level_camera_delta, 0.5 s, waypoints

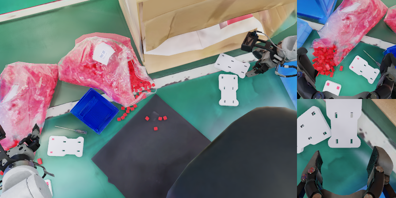R 388 973 417, -41 91 7, 49 15 86, 89. L -387 815 122, -44 60 66, 84 1 55, 120. Camera 1024, 0 96 28, 100 0 0

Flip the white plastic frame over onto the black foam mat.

R490510500497499493499
